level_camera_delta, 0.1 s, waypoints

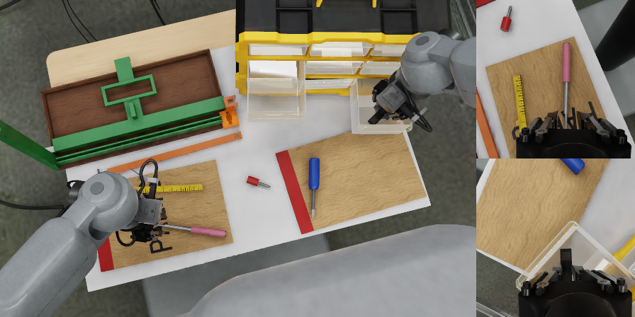R 318 1128 346, 0 100 0, -70 -1 71, 17. L -161 1133 100, 21 98 -3, -13 0 -99, 31. Camera 1197, 0 98 21, 100 0 0

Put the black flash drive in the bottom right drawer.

R499510499500500500483 L499500500500500500499
